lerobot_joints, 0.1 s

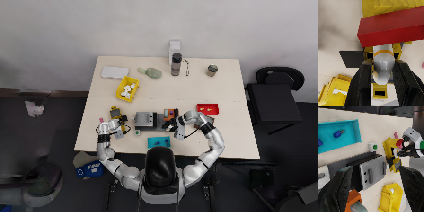R joints -97 -67 68 10 33 -54 72, 246 -39 214, -15 69 -71, 12 72 68, 56. L joints -63 63 -22 32 57 -74 -62, 337 271 67, 32 8 -94, -28 96 -2, 22. Camera 2 0 1058, 41 0 -91, -4 -100 -2
{"right_j1.pos": -96.5, "right_j2.pos": -67.0, "right_j3.pos": 67.6, "right_j4.pos": 10.1, "right_j5.pos": 33.5, "right_j6.pos": -53.6, "right_j7.pos": 72.3, "right_grip.pos": 68, "left_j1.pos": -63.3, "left_j2.pos": 63.0, "left_j3.pos": -22.5, "left_j4.pos": 31.9, "left_j5.pos": 56.9, "left_j6.pos": -74.1, "left_j7.pos": -62.4, "left_grip.pos": 27}

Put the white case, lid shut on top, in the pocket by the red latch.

{"right_j1.pos": -98.8, "right_j2.pos": -67.5, "right_j3.pos": 71.1, "right_j4.pos": 10.3, "right_j5.pos": 33.7, "right_j6.pos": -55.0, "right_j7.pos": 70.4, "right_grip.pos": 69, "left_j1.pos": -61.8, "left_j2.pos": 63.9, "left_j3.pos": -22.1, "left_j4.pos": 30.3, "left_j5.pos": 56.9, "left_j6.pos": -73.5, "left_j7.pos": -62.5, "left_grip.pos": 13}
